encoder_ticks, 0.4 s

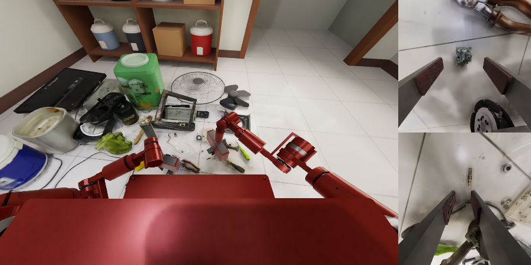R joints 153 -102 -144 -35 42 90 -77, 468 -98 42, -1 0 -100, 91 42 -1, 26. L joints -107 -89 155 -101 -17 106 -54, 365 175 70, 1 -1 -100, -27 -96 1, 67. Torso joints 18. Base. Camera 116 2 780, 59 0 -81, 0 -100 0
3793,891,412,1646,2530,3068,1177,26,825,1032,3816,896,1859,3260,1437,67,18,0,0,2048

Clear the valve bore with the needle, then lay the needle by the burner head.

3793,889,411,1652,2529,3065,1178,24,825,1033,3815,896,1858,3257,1440,66,18,0,-3,2048
